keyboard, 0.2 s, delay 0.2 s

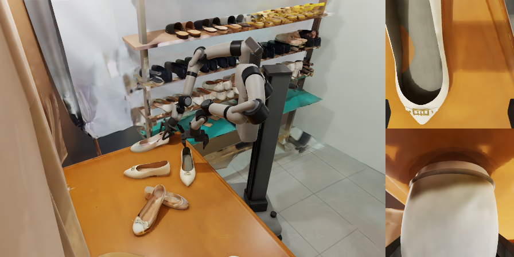R -183 1003 1390, -60 76 -25, 39 0 -92, 57. L 10 917 1165, -1 100 -1, 100 1 9, 89. Camera 1191, 0 56 83, 100 0 0

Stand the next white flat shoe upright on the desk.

R> z18 L> x1
